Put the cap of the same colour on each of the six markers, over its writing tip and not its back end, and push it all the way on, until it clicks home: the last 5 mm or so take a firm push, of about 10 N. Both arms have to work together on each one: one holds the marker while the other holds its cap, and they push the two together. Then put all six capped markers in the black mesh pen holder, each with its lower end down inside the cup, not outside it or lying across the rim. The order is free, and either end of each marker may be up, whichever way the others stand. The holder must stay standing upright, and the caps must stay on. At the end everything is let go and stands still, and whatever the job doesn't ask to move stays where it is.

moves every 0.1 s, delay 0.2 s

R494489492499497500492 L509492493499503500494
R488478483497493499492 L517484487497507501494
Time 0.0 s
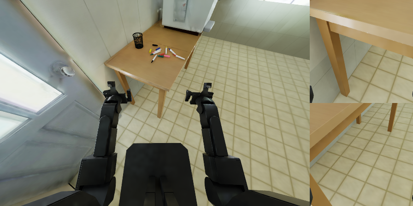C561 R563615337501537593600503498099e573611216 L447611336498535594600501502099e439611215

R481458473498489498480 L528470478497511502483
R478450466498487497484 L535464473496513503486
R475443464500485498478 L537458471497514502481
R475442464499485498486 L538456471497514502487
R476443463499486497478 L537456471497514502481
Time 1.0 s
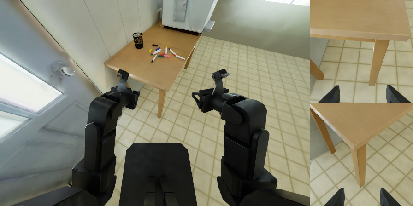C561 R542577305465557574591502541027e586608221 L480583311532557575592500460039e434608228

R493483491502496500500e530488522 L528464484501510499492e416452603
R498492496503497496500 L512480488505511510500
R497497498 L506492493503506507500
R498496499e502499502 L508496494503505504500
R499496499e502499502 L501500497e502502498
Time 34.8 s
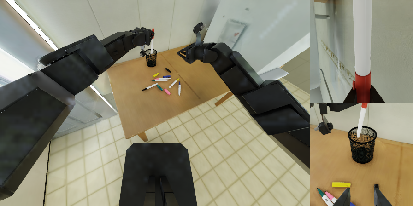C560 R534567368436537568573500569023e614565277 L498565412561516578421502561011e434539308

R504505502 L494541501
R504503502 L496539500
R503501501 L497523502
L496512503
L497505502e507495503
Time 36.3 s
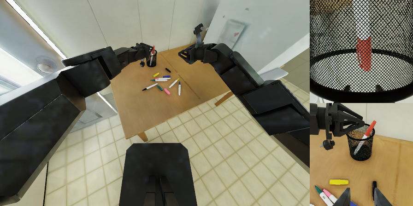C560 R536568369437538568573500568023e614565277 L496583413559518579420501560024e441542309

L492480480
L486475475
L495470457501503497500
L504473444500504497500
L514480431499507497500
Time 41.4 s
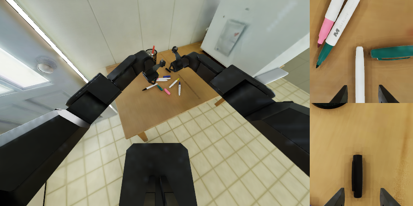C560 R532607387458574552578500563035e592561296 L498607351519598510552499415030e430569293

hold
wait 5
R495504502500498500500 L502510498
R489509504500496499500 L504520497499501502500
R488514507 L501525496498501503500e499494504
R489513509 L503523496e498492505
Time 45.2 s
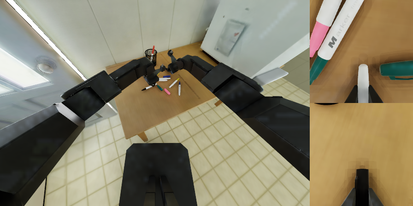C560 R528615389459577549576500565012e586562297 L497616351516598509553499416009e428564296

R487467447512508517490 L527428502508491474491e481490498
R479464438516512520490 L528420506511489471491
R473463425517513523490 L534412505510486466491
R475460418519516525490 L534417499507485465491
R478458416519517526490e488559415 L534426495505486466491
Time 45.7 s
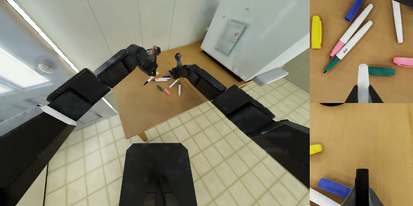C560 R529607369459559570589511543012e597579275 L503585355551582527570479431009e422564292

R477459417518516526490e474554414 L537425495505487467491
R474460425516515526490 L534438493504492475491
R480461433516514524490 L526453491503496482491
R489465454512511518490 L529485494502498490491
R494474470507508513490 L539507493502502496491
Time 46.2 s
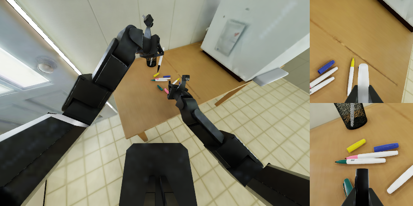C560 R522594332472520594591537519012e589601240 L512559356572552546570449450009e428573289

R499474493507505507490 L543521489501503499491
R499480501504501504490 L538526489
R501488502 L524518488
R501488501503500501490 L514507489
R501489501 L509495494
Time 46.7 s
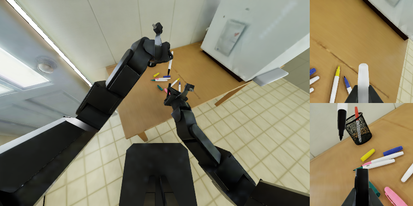C560 R521589325477514596588545514012e582606229 L524568353573550547568448449009e435578287

R502488501503501501490 L509492496502502498491
R502488501503501501490 L509491497502502498491
R501488501503500502490 L508491497
R501491501 L508491497
R501494502 L508491497
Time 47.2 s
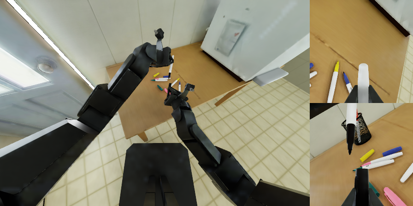C560 R521589325477514596588545514012e582606229 L524569352573550547569448450009e436579286

R501496502 L508492497
R501498501 L506492498
R500499500500500500504 L503494499
R500500500500500500490 L502496500
L501498500
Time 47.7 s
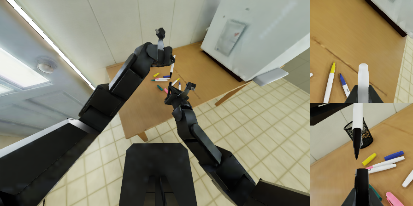C560 R521586326477512597588546515012e582606229 L526568352574549546567447449009e437580286

hold
hold
R500500500500500500504
R500500500500500500490 L503501500
L505502501
L504503501
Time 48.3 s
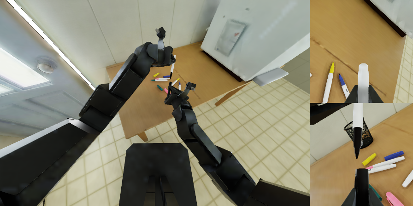C560 R521586326477512597588546515012e582606229 L526568351574548547567447448009e437580286

L501504501
L499504502
L499504502
R501498503 L499504502
R502497505501501500490 L499504502
R503496506 L499504502
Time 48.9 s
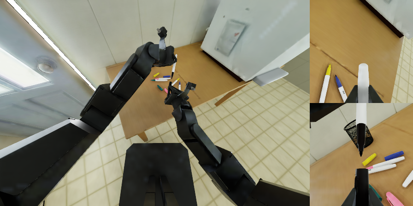C560 R521586326477512597588546515012e582606230 L528567351575547546566447447009e438580287

R502498506 L499504502
R502499506 L499502502
R502499507
R503500507499500500504
R502499507499500500490
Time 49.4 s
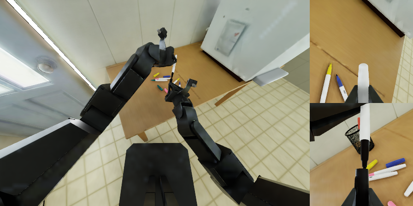C560 R522583328478510597588546516012e581605232 L528568351575548546567447448009e438580287

R502498507
R501498507
R501499505
R501499504500500500504
R500501502500500500490
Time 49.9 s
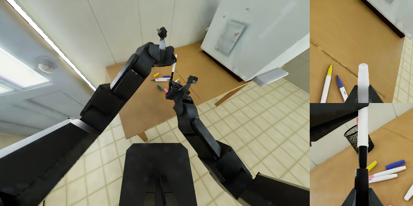C560 R522582331478512597587546515012e581605235 L528568352574548547567447448009e438580287

R500502502
R500502501499500499504
R500502501499500500490
hold
hold
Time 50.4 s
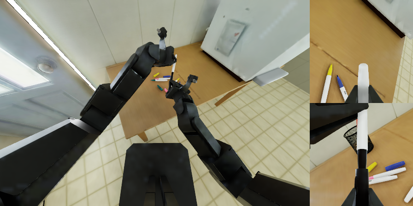C560 R522582331477512597587546515012e581605235 L528568352574548547567447448009e438580287

R500501500500500499504
R501499502 L499502497
R501498505500500500490 L499504494
R501496506 L499503494
R501496506 L500505491
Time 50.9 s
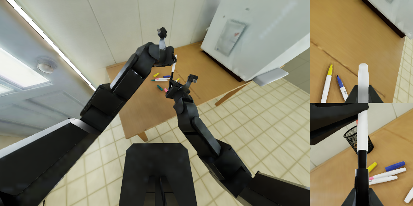C560 R522582332477512597587546515012e581605236 L528568352574548546567447448009e438580287

R501497506 L499507489
R501497506 L499507489
R501497506 L499507489
R502495508 L500509486
R503494508 L500510485
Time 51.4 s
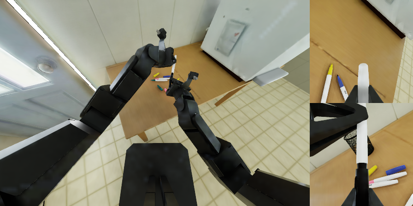C560 R523580334477512597587546515012e581605238 L527568351574547548567447448009e437581286

R504493510 L501511484
R504492511 L501512483
R505491511 L502513481498503500491
R500500500500500500490 L500500500500500500491
R500500500 L500500500
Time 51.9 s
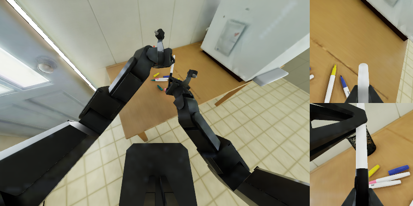C560 R521580335475514596587547516012e581604240 L525568351573546551569448449009e436581285

hold
hold
hold
R501500501500500500515
R501500501500500500515
R502500501500500500512
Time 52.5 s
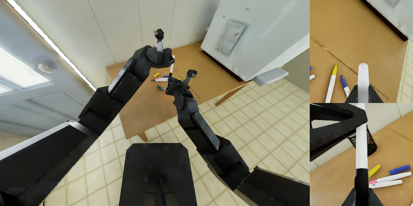C560 R521580335475513596587547517013e581604240 L525568351573546551569448449009e436581284

hold
hold
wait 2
R502497497
R505494494
R508491490499500499500 L493495516506495500491
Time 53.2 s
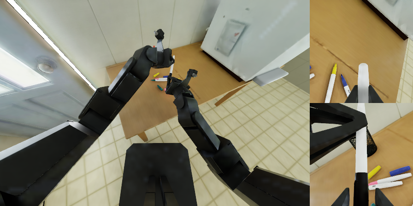C560 R521580335475514596587547516025e581604240 L525568351573547550568448449009e436581285

R510491487498500498500 L486491532512490501491
R511497493491500495507 L477491550516485504491
R511505500482499493507 L470485564520483505491
R509506514477500491500 L467483569521484506491
R510510523473501489500 L464487571520484507491
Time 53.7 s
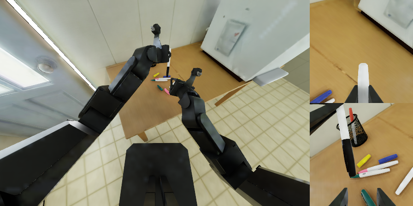C560 R526581332476530592589545508030e583602244 L520564364563535569577460450009e436579286

R508519530471503489500 L462490572519486508491
R513526531469507488500 L462489572519487509491
R512530530467510490500 L464497566516489509491e507475520
R513529532468513491500 L470507558513492508491e511476518
R530522538473514485500 L480528537506494503491
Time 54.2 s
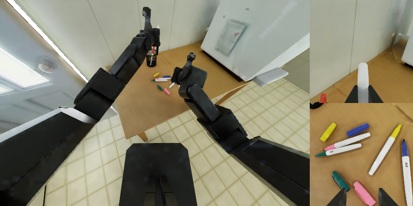C560 R527592341484582554592533477031e584585276 L503553400542504591591494458009e437568296

R527524536473519491500 L487541521501496503491
R514535524471521499500 L496549507
R513529528476522499500 L501554500497499501491
R512518523484519501500 L503552497496499501491
R513513517490515501500 L502549496496499501491
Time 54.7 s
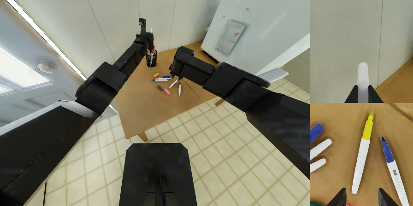C560 R536604356501600509582504443031e584554303 L496566411536495593593499463009e440565299

R507509506494507501500 L501532498
R503504503498503499500e497491504 L501521499
Re500491504 L502513499499500501515
R502497503 L503510499499500501515
L503507498499501501512
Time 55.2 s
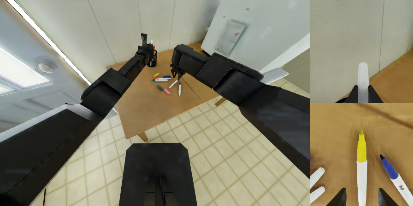C560 R538606360499600499574500433031e578551306 L496578410536498593593499464011e443567298

R502502499 L503506498
R501503498 L502505499
R500502499 L501505499
L501505499
L500499494
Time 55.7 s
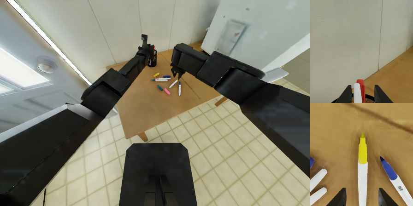C560 R539606360501600500574500433031e578549307 L497579410536498593593500464022e443568298

L498494488
L497481480499502500500
L491470478497502501500
Re503491502 L494472477490505505512
Re503490503 L503482475483509508512
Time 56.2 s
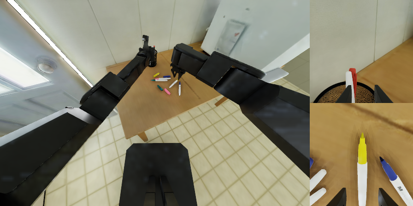C560 R539606360501600500574499433031e578549307 L496578404537507593593500463022e439570295

R505493505 L507489476479511512507
R504494504 L508495478475512515500e492482510
R503499503 L507494483477511516500e499477515
R501499501 L507500485478510515500
L508517484477511519500
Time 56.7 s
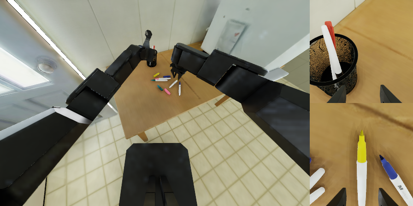C560 R539607360501600500574499433031e578547307 L498584390543560568585499447033e432566296

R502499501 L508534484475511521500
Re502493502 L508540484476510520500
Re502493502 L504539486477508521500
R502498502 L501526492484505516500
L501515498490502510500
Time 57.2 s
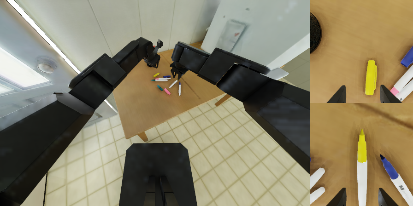C560 R538607360500600499574499433031e579546308 L503603378524594524571500429033e440556304

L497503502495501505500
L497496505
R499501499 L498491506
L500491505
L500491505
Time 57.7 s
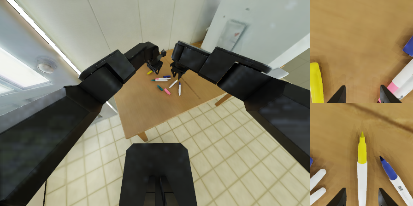C560 R539607360501600500574499433031e579545308 L503609376515598513569499427033e449552307

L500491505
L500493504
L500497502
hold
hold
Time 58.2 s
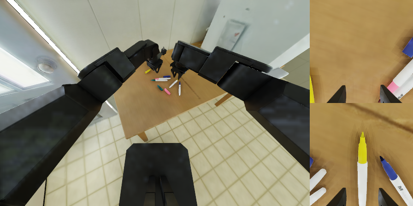C560 R538606360501600500574499433031e579545308 L503606377515598514569500428033e449550308

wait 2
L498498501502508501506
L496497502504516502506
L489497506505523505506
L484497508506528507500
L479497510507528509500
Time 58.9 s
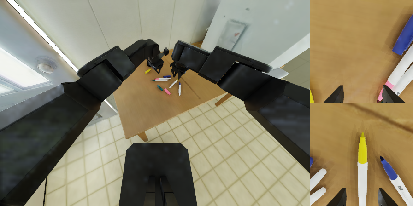C560 R538606360501600500574499433031e579545308 L506605376519597515547504412039e450546309

L482498508507530508500
L482498507506530508500
L485496507506529509500
L490495506507531508500
L491495505507532508500
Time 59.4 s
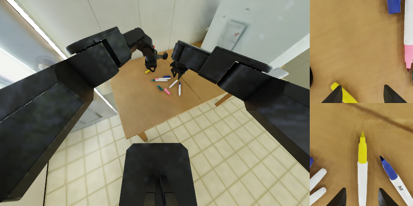C560 R538606360501600500574499433031e579545308 L498604380517597518489520403041e454531313

L489498504507533509500
L493500502507534509500
L494503499506535508500
L489505499506535508500
L484507500506534509500
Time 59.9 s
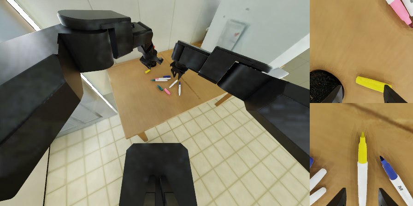C560 R538606360501600500574499433031e579545308 L496602383519596521433528431041e459520314

L486507499506533508500
L489509498505533507500
L488510497504533507500e482506500
L486510499505531507500e481510499
L491513497503527502500
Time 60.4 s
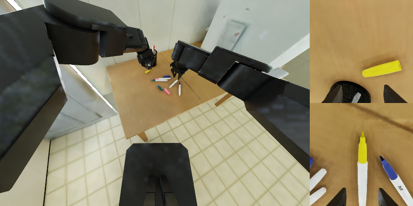C560 R538606360501600500574499433031e579545308 L489602386516596523402519491041e455517314

L491518494502521505500
L491519493499512504500
L492514495499505502500e491514499
L492512497e491513499
L499511494497499497500
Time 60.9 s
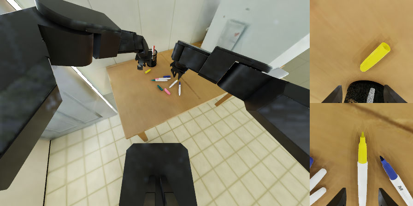C560 R538606360501600500574499433031e579545308 L487603387518596523404512525041e452518314

L499511494
L497511495
L498511495
L498509495
L498504498
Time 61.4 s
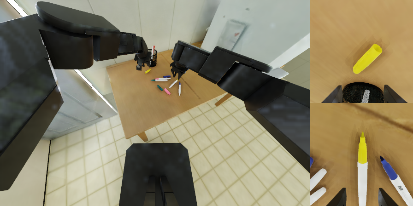C560 R538606360501600500574499433031e579545308 L487605386520596522404515524041e450520314

L498501500
hold
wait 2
R497510498 L501512502500501501500
R494520496499500501500 L503522504
R493524494 L504524505
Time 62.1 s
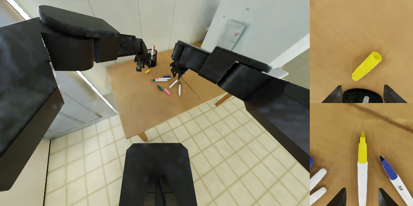C560 R539606360502600501574499433031e578546308 L486607386521595521404516524041e451523314

R494526493 L511518503
R497519496 L508509505e512515498
R498515497 L503506505e507512498
R499513497 L506507503500499497500
R498513497 L505507503
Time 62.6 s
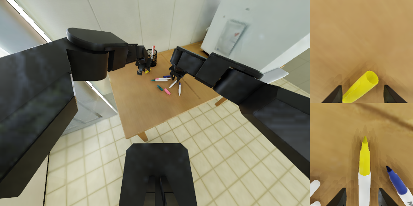C560 R538614360500600500574500433031e577550307 L487615388520596521404515524041e457530313

R498510497500500500495 L504507501
R498508497500500500495 L504507498
R496506496 L504507496
R497505497 L504507496
R496505497 L505507496
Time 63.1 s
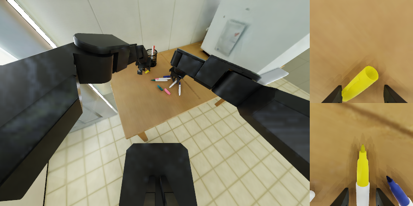C560 R539616360501600500574500433027e577552306 L487615390521595521404515524041e459532313

R497505497 L505507496
R496504497499500501480 L505507496499500500466
R497503497499500501480 L504507496499500500466
R498503497499500500492 L508506495499502500480
R500503498 L509505495
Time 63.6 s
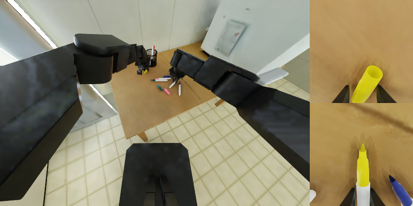C560 R538616360500600501574500433012e577553306 L485615390520596522404515522019e459532313

R500503498 L510505495
R500502498 L510505495
R500502498 L510505495
R500502498 L509504495
R500502499 L509504495
R499502498 L509504495
R500502498 L509504495
R500502499 L509504495
R500502499 L509504495
R500502498 L509504495
R500494498 L508496494
R500486498 L506488492
R499476496503496504491 L511476485498505492490
R498466494507493509491 L514465482497506485490
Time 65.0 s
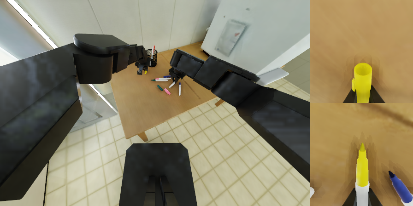C560 R537616358500600498574499432010e579554304 L487616389519596522403514522011e454531313

R498463483511489517491 L515459479496505476490
R493467471513484524491 L520457478496504469490
R489473460514481527491 L523464471496503466490
R488471460516482528491 L526469467495502465490
R487467462516482529491 L526478460494500465490
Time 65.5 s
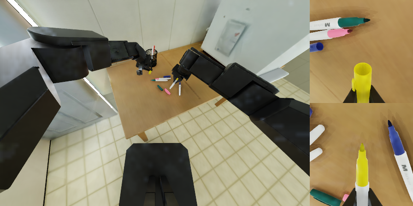C560 R533605345468594508582532452010e595562292 L498600376562578511423558526011e435530310

R490468462516483528491 L525478462495496465490
R494469463516484526491 L525473461497495465490
R495470461515484526491 L526472461498493465490
R495472465514485525491e508525450 L526473460498492466490
R496476468513486524491e502522456 L526474459498491468490
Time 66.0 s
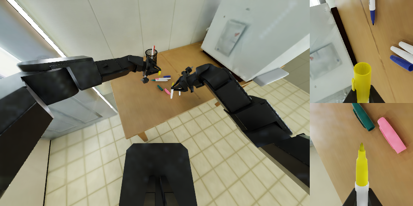C560 R524593324422561508561579492010e608580266 L513589358596524516473595517011e419546300

R496480482509491518491 L519478464498492476490e493539476
R497484495506494511491 L514483467499495483490e495531479
R497484506506496507491 L506486479501497490490
R501492514502501502491 L502492486
R503495512 L499492497
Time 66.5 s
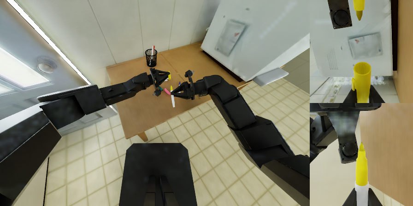C560 R521586313407536499536593513010e610587251 L523582341595487529510599512011e416563290

R502492510 L497494500
R501491508503500501491 L495496502
R501491508503500501491 L496496502
R501491508e504494508 L496496502
R502491508e504494508 L496496502
